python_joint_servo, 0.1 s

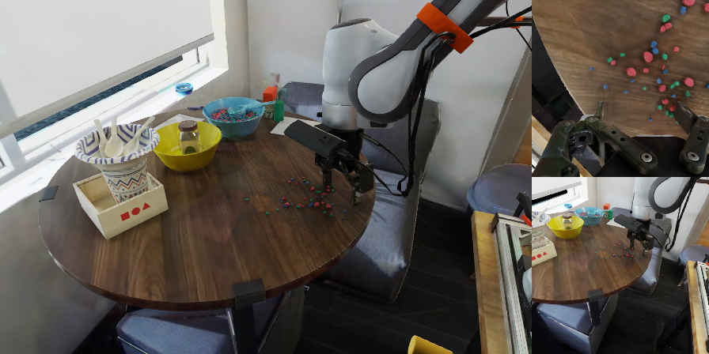R joints -6 1 2 -146 4 143 117, 430 -20 6, -8 6 -100, 82 -57 -10, 88. Camera 328 583 465, 35 -75 -57, -91 -42 -1
arm.servo_j([-0.097, 0.024, 0.036, -2.555, 0.066, 2.499, 2.037])
arm.gripper.move(0.088)

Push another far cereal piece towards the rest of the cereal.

arm.servo_j([-0.098, -0.090, 0.034, -2.533, 0.043, 2.383, 1.968])
